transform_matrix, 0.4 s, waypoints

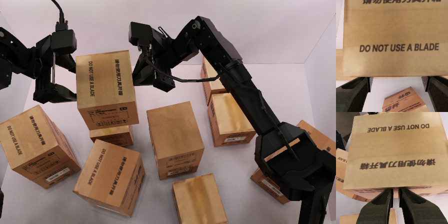R 389 78 394, -14 71 -69, 99 14 -5, 6. L 372 220 395, 7 -48 -88, -99 -16 1, 69. Camera 11 1 985, 44 0 -90, 0 -100 0
right matrix: -0.063 0.989 -0.137 0.389 0.691 0.142 0.709 0.078 0.720 -0.050 -0.692 0.394; gripper: 0.006
left matrix: 0.140 -0.988 0.067 0.372 -0.864 -0.155 -0.479 0.220 0.484 0.009 -0.875 0.395; gripper: 0.069

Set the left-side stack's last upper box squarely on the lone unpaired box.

right matrix: -0.105 0.972 -0.211 0.307 0.689 0.224 0.689 0.029 0.717 -0.073 -0.693 0.377
left matrix: 0.150 -0.986 0.071 0.289 -0.844 -0.165 -0.511 0.132 0.515 0.017 -0.857 0.386
